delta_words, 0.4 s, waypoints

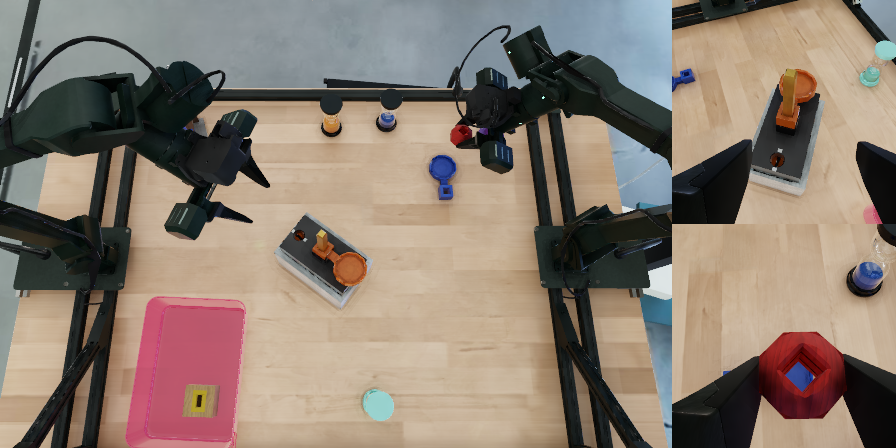R 233 797 433, -58 81 3, 5 -1 100, 38. L -121 632 240, 66 70 -27, -37 0 -93, 55. Camera 932, -1 95 31, 100 1 0

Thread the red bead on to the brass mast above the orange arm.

R left 110 up 57 near 31 ccw 5 tipright 2 close 38 L right 0 tipaway 0 open 1
